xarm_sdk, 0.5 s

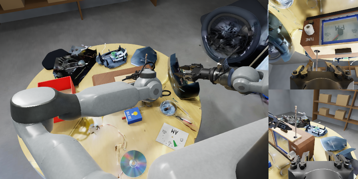R 549 -229 194, 76 47 -45, 56 -82 9, 46. L 590 -65 204, 75 -29 -60, 32 95 -5, 33. Camera -6 195 891, 58 -20 -79, -33 -94 0
right.set_servo_cartesian([548.6, -229.3, 193.6, 169.0, -62.8, 44.3])
right.set_gripper_position(437)
left.set_servo_cartesian([590.2, -65.1, 203.6, -175.0, 53.0, 165.1])
left.set_gripper_position(317)

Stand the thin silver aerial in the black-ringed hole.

right.set_servo_cartesian([548.8, -229.5, 193.6, 168.7, -62.8, 44.5])
right.set_gripper_position(441)
left.set_servo_cartesian([608.0, 18.9, 207.8, -165.1, 46.3, 184.5])
left.set_gripper_position(322)
